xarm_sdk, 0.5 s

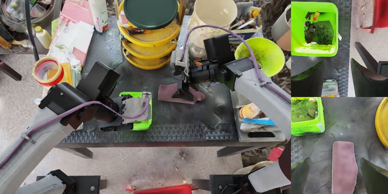R 339 -65 135, 8 81 -58, 99 -13 -4, 85. L 198 116 186, 2 -52 -85, -100 -2 -1, 42. Camera 39 47 815, 35 -1 -94, -1 -100 1
right.set_servo_cartesian([339.4, -65.4, 135.1, -176.3, -54.2, 79.7])
right.set_gripper_position(835)
left.set_servo_cartesian([197.5, 115.5, 186.2, -179.3, -31.4, -89.5])
left.set_gripper_position(414)

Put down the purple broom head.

right.set_servo_cartesian([339.1, -65.5, 134.9, -176.2, -54.2, 79.5])
right.set_gripper_position(848)
left.set_servo_cartesian([202.6, 112.9, 207.2, -176.1, -33.8, -92.2])
left.set_gripper_position(420)
